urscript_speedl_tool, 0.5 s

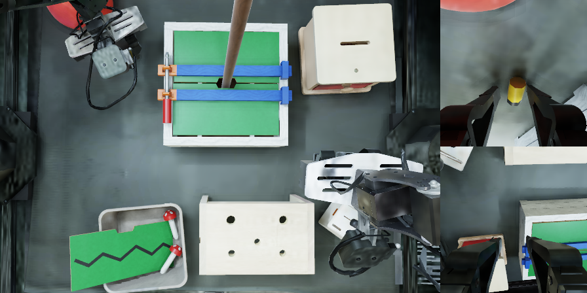R 181 489 -3, -8 98 18, -100 -9 1, 30. L -181 689 209, 19 94 -29, 90 -5 43, 35. Camera 701, 3 100 3, 100 -3 0

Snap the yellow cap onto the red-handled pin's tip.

speedl(in_tool([0.000, 0.000, 0.000, 0.00, 0.00, 0.00]), a=5) # right
rq_move(136) # right
speedl(in_tool([0.005, 0.005, -0.006, 0.00, 0.00, 0.00]), a=5) # left
rq_move(111) # left
